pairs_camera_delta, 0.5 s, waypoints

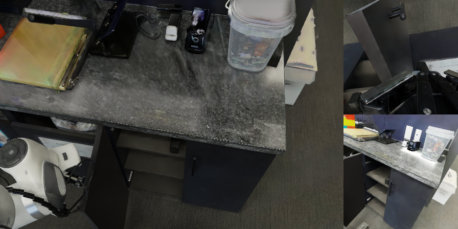R -313 210 944, 7 39 92, -94 -28 19, 0. Camera 1110, 0 -56 -83

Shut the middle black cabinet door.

position x=+2 y=+4 z=+3 rotation rx=+0.0 ry=+0.0 rz=+0.1
